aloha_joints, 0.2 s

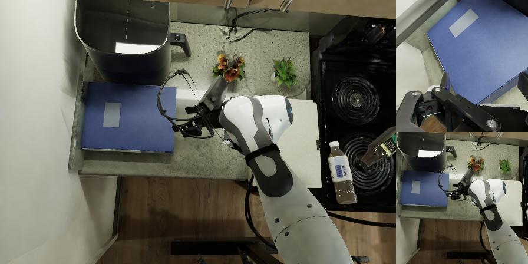R joints 12 34 -1 -96 68 123 103, 665 301 166, 5 79 -61, 73 -44 -52, 88. Camera 492 315 1050, 15 -8 -99, 0 -100 8
[0.210, 0.587, -0.010, -1.684, 1.179, 2.151, 1.799, 1.00]

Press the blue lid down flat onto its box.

[0.211, 0.597, -0.008, -1.669, 1.193, 2.160, 1.798, 1.00]
